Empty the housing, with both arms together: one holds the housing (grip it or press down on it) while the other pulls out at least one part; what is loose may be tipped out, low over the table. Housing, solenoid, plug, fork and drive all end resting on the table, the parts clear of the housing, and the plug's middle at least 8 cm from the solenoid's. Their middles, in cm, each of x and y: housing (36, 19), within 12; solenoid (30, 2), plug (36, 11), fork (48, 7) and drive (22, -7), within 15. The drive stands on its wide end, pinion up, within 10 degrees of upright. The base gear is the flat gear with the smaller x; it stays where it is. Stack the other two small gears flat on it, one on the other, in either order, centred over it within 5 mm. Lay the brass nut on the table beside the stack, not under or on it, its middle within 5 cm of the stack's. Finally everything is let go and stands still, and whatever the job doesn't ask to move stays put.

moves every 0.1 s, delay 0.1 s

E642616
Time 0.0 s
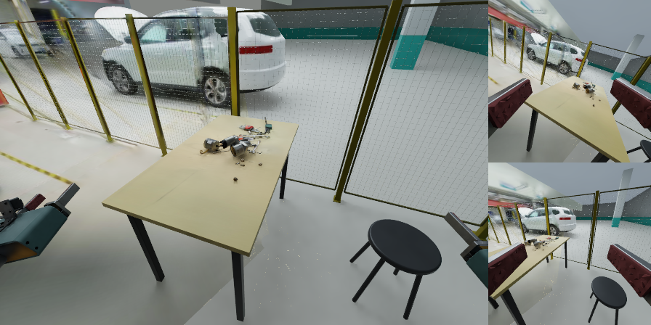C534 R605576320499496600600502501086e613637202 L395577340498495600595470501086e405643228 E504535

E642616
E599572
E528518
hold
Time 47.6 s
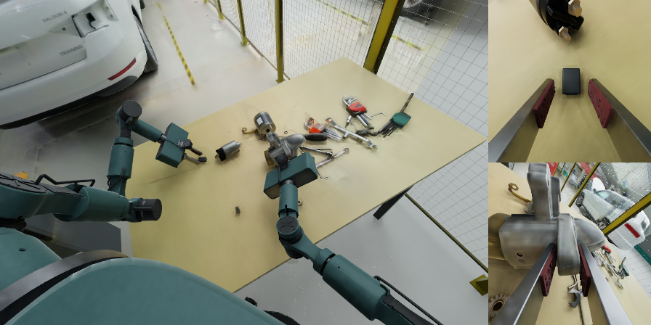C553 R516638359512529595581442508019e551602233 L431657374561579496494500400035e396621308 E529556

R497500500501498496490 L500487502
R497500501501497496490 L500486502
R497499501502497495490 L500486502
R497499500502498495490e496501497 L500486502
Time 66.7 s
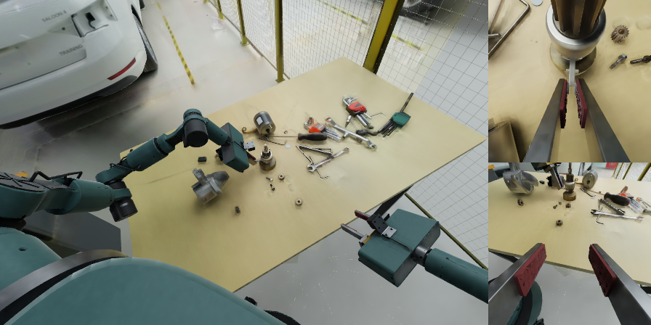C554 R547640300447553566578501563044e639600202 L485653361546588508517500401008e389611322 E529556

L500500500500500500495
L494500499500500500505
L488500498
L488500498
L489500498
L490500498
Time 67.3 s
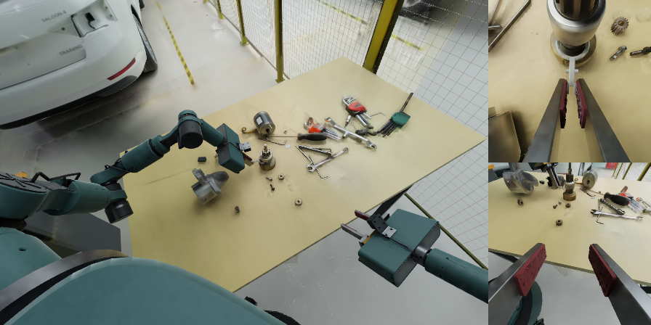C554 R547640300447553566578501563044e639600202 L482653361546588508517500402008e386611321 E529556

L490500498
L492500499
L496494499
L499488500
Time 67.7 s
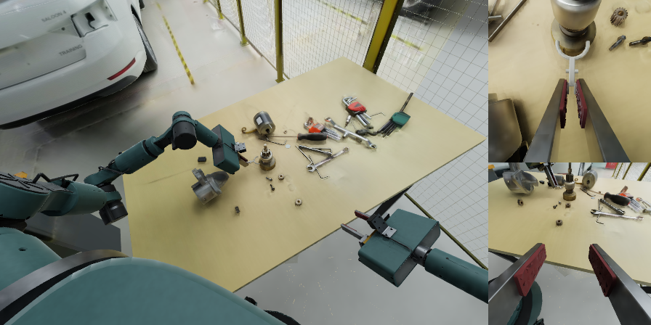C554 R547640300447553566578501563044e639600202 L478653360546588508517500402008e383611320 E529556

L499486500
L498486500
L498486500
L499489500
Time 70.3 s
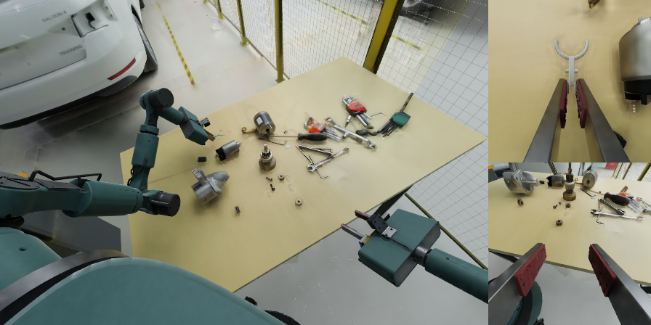C554 R547640300447553566578501562044e639600202 L444653396542588522547500412008e411619313 E529556

hold
L500506500
L500512499
L500514499
L500511500
L500508500
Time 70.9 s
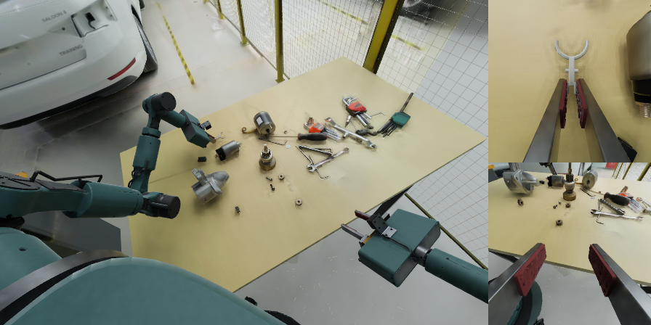C554 R547640300447553566578501562044e639600202 L444657396542588522547500412008e411620312 E529556

L500505500
L500503500500500500522
L500501500500500500522
L500500500500500500510
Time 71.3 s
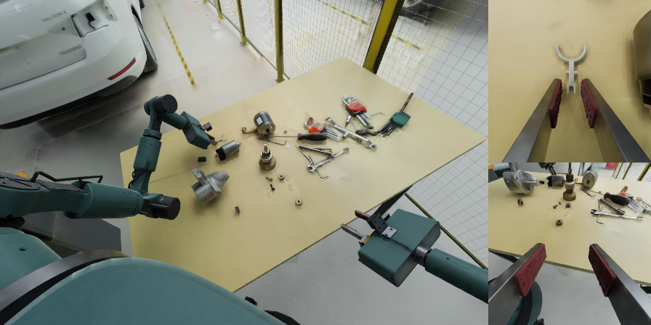C554 R547640300447553566578501562044e639600202 L444659396542588522547500412024e411620311 E529556

hold
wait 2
L500494500
L500488500
L501487500
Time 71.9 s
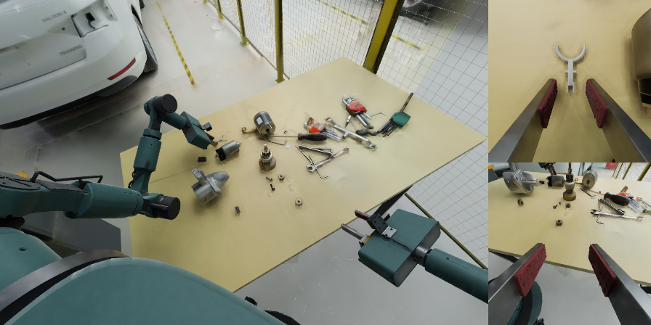C554 R547640300447553566578501562044e639600202 L444658396542588522547499412030e411620312 E529556

L501486500
L501486500
L501488500
L503489501
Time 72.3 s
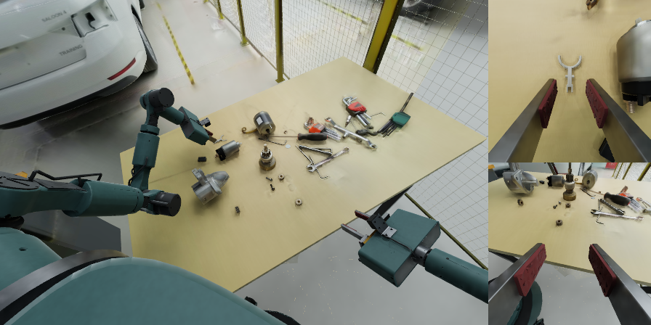C554 R547640300447553566578501562044e639600202 L444652396542588522547499412030e412619313 E529556

L504488501
L505487500
L505487500
L505487501
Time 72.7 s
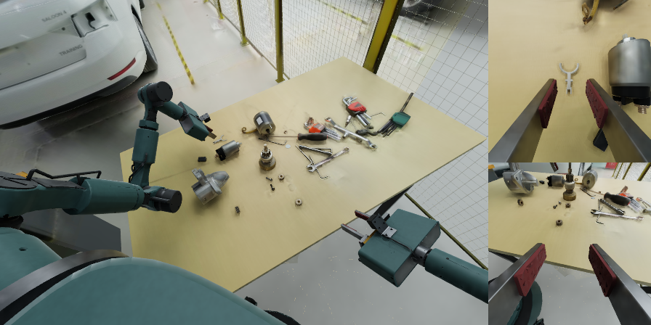C554 R547640300447553566578501562044e639600202 L446647396542588522547499412030e413617315 E529556

L505489501
L505489501
L506488500
L506488500
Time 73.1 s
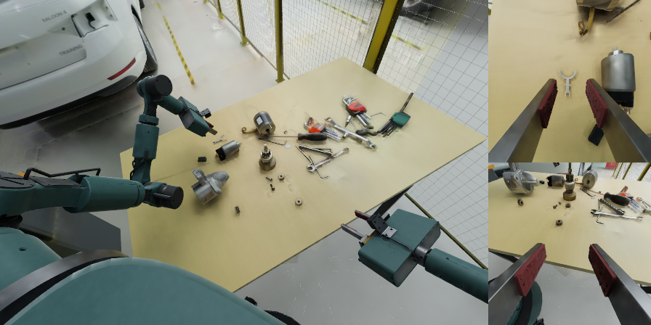C554 R547640300447553566578501562044e639600202 L448642397542588522547499412030e414616318 E529556

L506488501
L506487501
L505489501
L502495500
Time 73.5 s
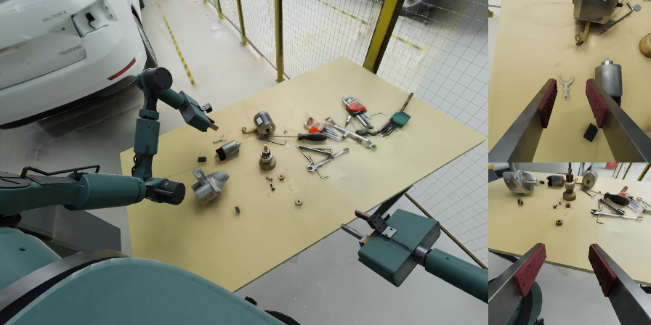C554 R547640300447553566578501562044e639600202 L450637397542588522547500412030e416614320 E529556

hold
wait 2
L502500501e501499501
L506501501498498500500e503499502
L512503502497496500500e505498502
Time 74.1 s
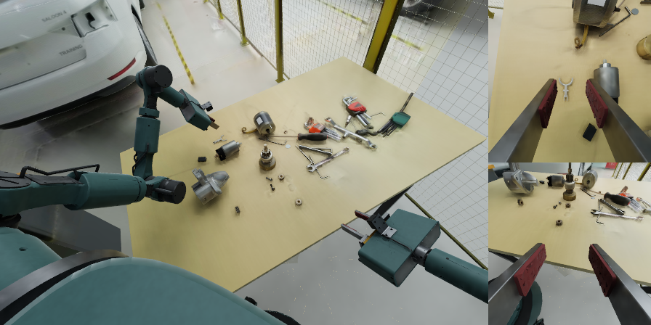C554 R547640300447553566578501562044e639600202 L451636397542588522548499412030e417613320 E529556

L519504503497494500500e508497503
L524505503496493501500e510495504
L528505503495492501500e512493506
L532504503495490501500e515492506
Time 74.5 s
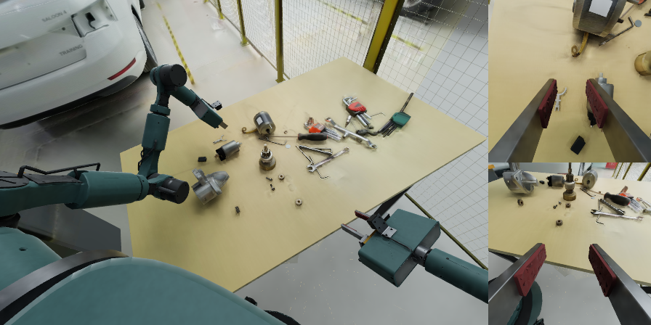C554 R547640300447553566578501562044e639600202 L459637398539590520555495416030e420612322 E529556

L535503503495489502500e517491506
L538503503496488502500e518490506
L539502503497488503500e518489506
L539502502498487503500e519488506
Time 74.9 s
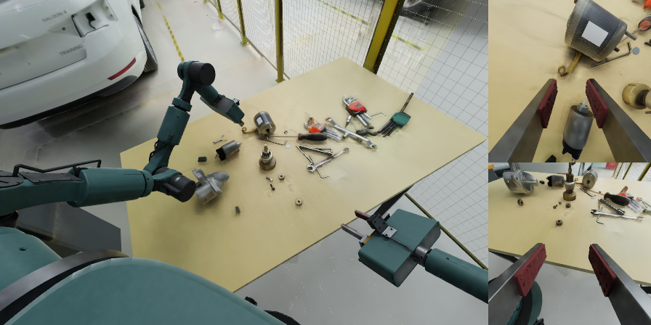C554 R547640300447553566578501562044e639600202 L476640399532593520571491430030e428607324 E529556

L540499503500487503500e520488505
L540497502501487503500e520487505
L539495502503487502500e519487504
L537494502505487502500e519487502
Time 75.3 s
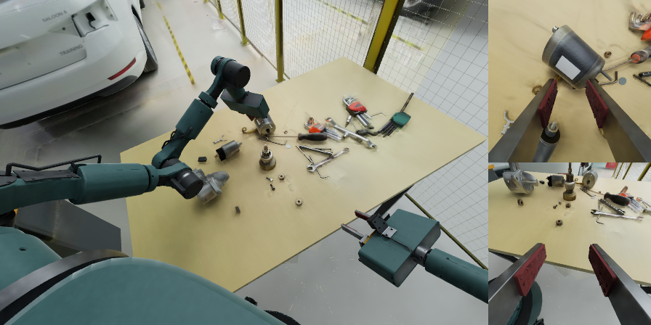C554 R547640300447553566578501562044e639600202 L493639401523594526584494447030e436602327 E529556

L534492502506488501500e519487502
L532491502506489500500e518486502
L530491502506490500500e517486502
L527490503506491499500e515487501
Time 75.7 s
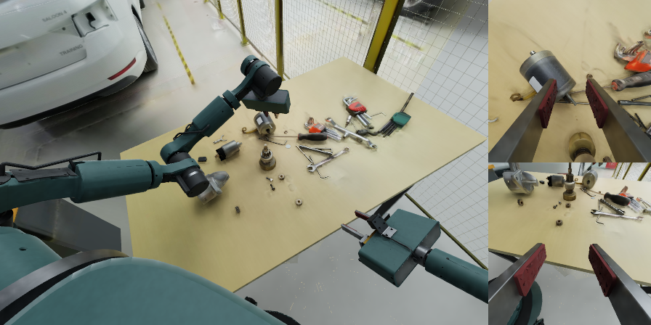C554 R547640300447553566578501562044e639600202 L507636402515591537593499464030e444596328 E529556

L524489502507492499500e513488500
L519490502506494499500e511490500
L516491501505495499500e509492500
L511494501504496499500e507494500
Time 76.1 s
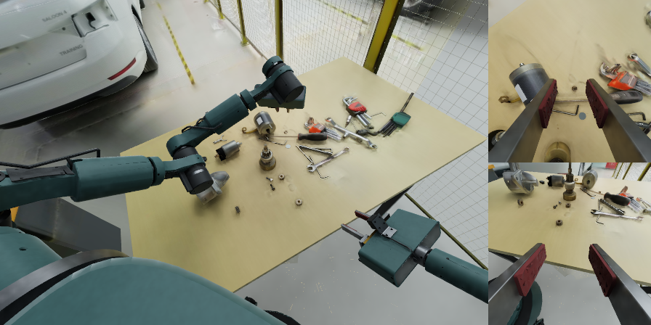C554 R547640300447553566578501562044e639600202 L516632403512587547597501475030e449591328 E529556

L507496500e504497500
L502499500e501499500
hold
hold
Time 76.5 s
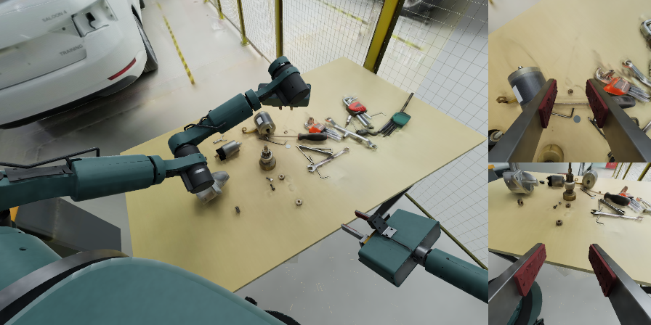C554 R547640300447553566578501562044e639600202 L519631403511586550597501477030e451591327 E529556

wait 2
L501516502500499499500e502506494
L501551504e506519481
L499579499e509527471
L498567493500501501500e507522475
L500532492e503510488
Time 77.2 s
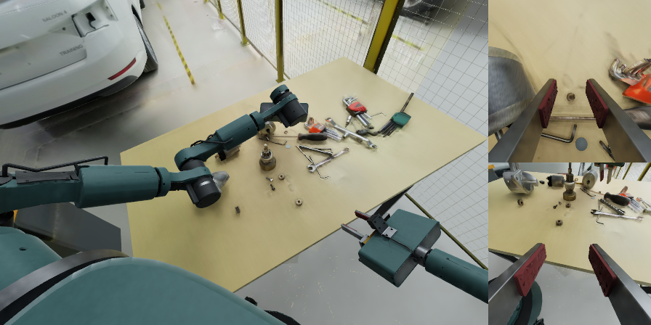C554 R547640300447553566578501562044e639600202 L518653403511586550598500478030e453597321 E529556

L500505498
hold
hold
hold
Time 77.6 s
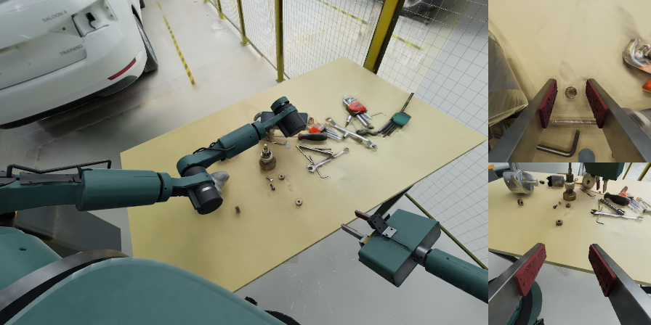C554 R547640300447553566578501562044e639600202 L518658402511586550597500477030e454599318 E529556

hold
L499505500
L499508500
L500505500
L500502500500500500495
L500500500500500500495
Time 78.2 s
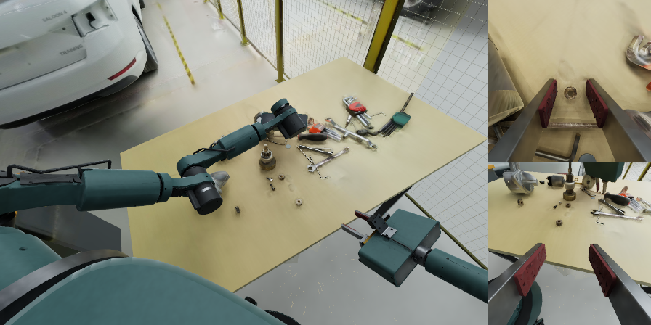C554 R547640300447553566578501562044e639600202 L519659402512586550597500477029e454599318 E529556

L499500500500500500489
L499500500500500500489
L500500500500500500489
L500500500500500500491
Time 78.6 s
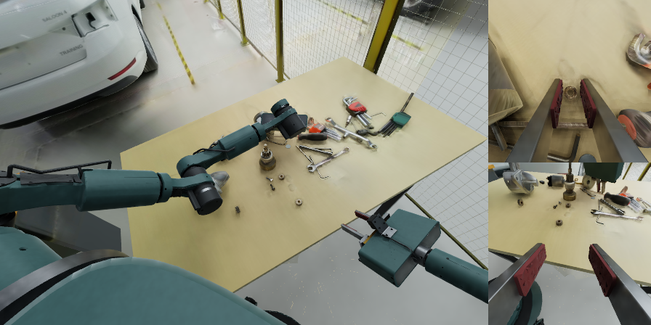C554 R547640300447553566578501562044e639600202 L519659402512586550597500477018e454600318 E529556

L500500500500500500493
L500500500500500500495
L500500500500500500495
L500494500500500500505
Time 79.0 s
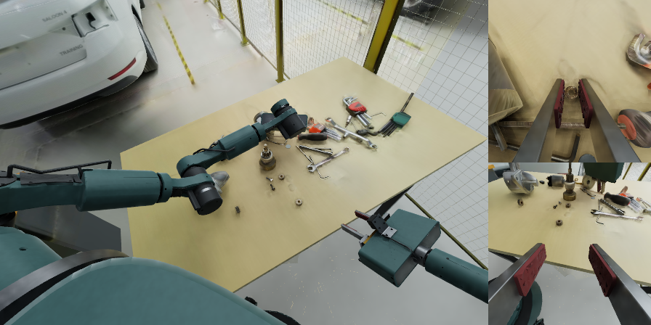C554 R547640300447553566578501562044e639600202 L519659402512586550597500477014e454600318 E529556

L500488500
L500487500
L500487500
L500486500
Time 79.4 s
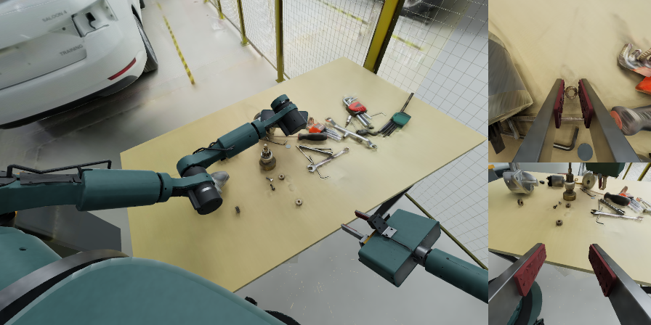C554 R547640300447553566578501562044e639600202 L519655402511586551597501477014e454599318 E529556

L500487500
L500494500
hold
hold
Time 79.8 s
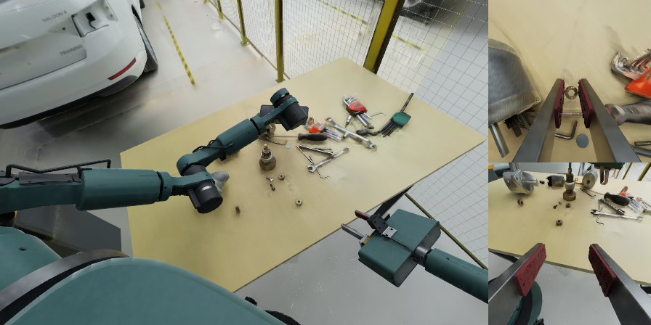C554 R547640300447553566578501562044e639600202 L518650402511585551597501477014e454599318 E529556

hold
L501499498e500501500
L503497493501502501500e497505498
L506495485502506502500e494511495
L509494475503508502500e492517492
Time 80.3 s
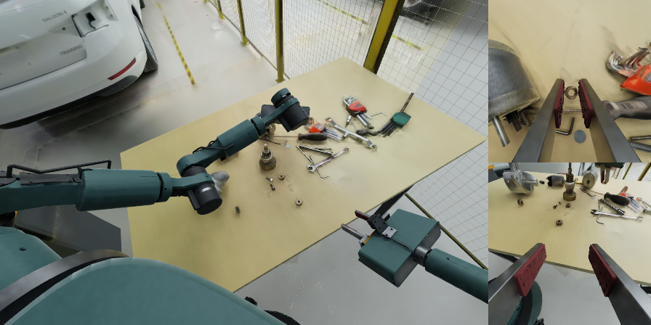C554 R547640300447553566578501562044e639600202 L520649400512585551597502474014e453600317 E529556

L510494464503510502500e489521489
L512495454502512502500e488523487
L513495444501513501500e487523485
L511497435500515501500e485524483
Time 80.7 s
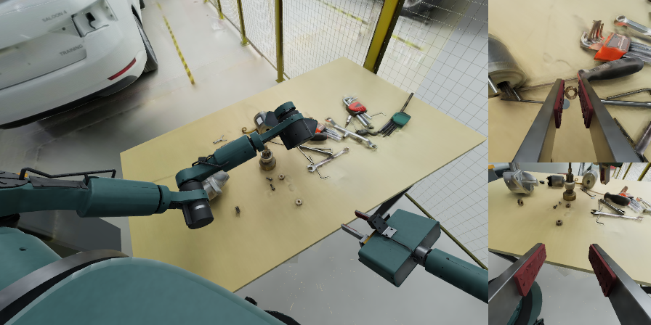C554 R547640300447553566578501562044e639600202 L525645383518583552591505460014e449608313 E529556

L508498428499516501500e484524481
L504499426498516500500e485522481
L501499426497516499500e485520481
L497499433497514500500e487517482
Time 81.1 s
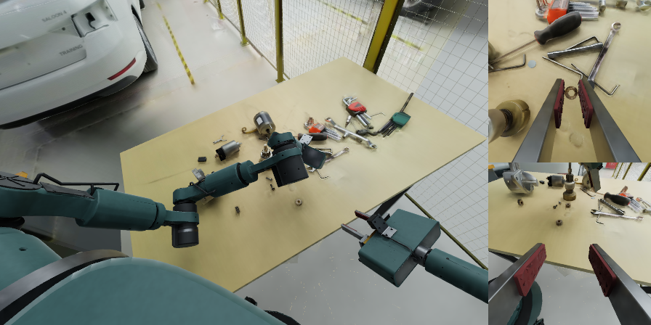C554 R547640300447553566578501562044e639600202 L528643357529584547581505441014e443617306 E529556

L495498442496512499500e489513484
L495499457496509499500e491510488
L496499475498505500500e495505493
L498500491e498502498
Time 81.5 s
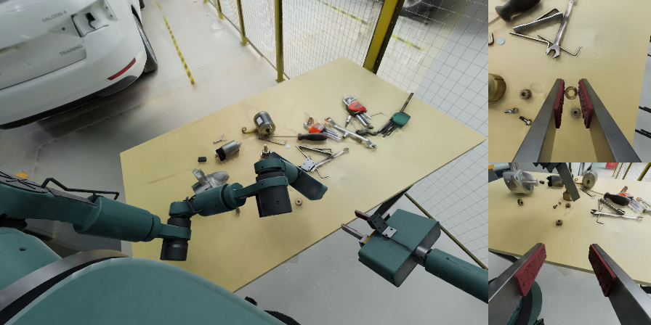C554 R547640300447553566578501562044e639600202 L526642331538585536568501427014e438623299 E529556

hold
hold
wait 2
L501515501e493504497
L501541501e481510492
